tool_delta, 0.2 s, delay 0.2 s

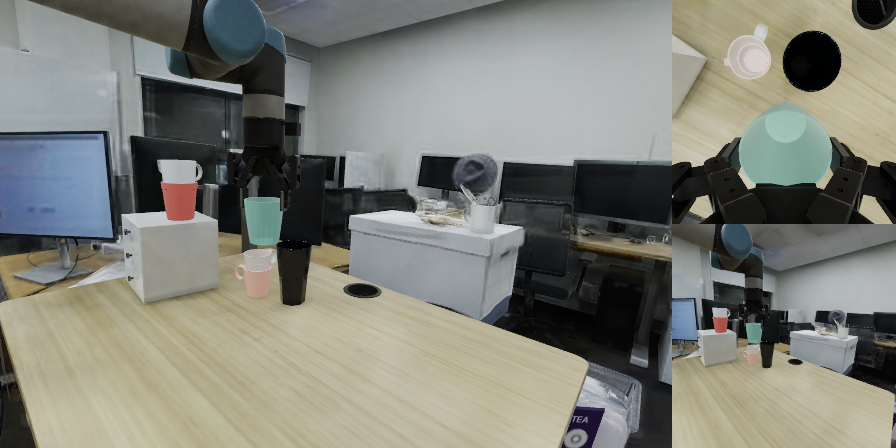R -133 102 663, 1 100 0, 98 -1 -22, 72. Camera 329, 1 20 98, 100 -5 0

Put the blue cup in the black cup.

R556538492500500481460
